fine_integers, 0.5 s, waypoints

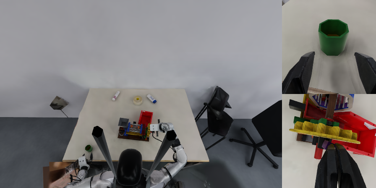R 350 -123 191, 27 58 -77, 92 9 39, 0. L 164 387 37, 91 22 -37, 23 -97 0, 55. Camera -49 -47 1061, 65 3 -76, 6 -100 1
34994,-12251,19105,-17580,-22006,-9852,0,16395,38718,3736,-24735,-2903,-16864,5522

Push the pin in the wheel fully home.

34796,-12446,18032,-17661,-21997,-9491,0,16402,38718,3740,-24734,-2901,-16866,5560
